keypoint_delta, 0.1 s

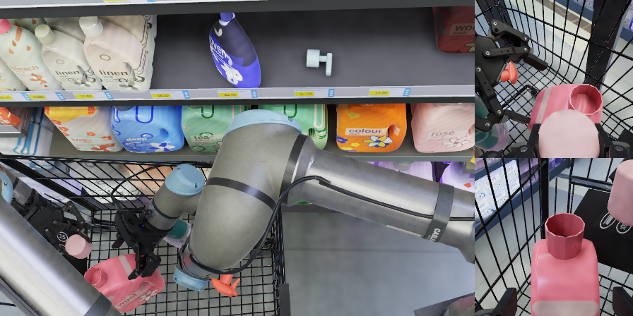R -416 1324 297, -64 63 -44, -52 6 85, 88. L -506 1259 322, 52 74 -42, -69 7 -72, 50. Camera 860, -10 92 39, 99 10 0

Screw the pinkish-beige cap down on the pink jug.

R498502500500500499500500499 L500500500528497529472503471
